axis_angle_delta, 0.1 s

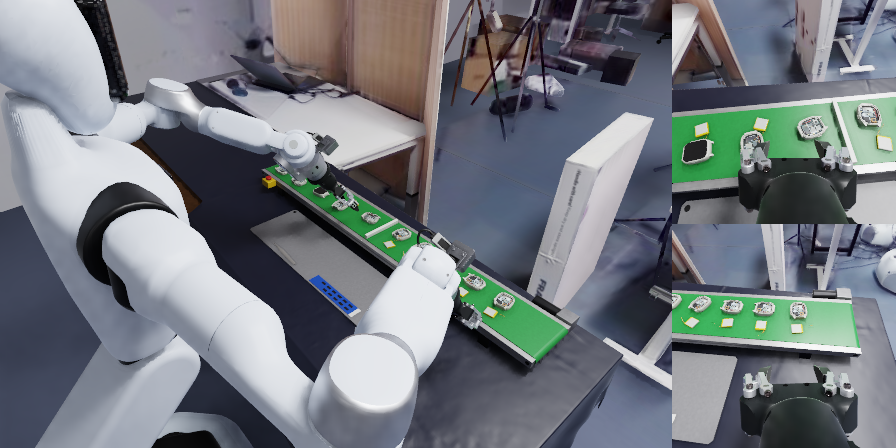R 536 -378 127, 61 5 -79, 8 -100 0, 66. L 667 125 110, 61 -5 -79, -10 -100 -1, 69. Camera -115 -723 854, 53 62 -58, 76 -65 1

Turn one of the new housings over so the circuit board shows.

right position: 0.0 0.0 0.0; rotation: 0.63 0.22 0.74 0.1; gripper: 6.6
left position: -0.1 6.8 -0.8; rotation: -0.01 -0.14 0.99 5.1; gripper: 6.9
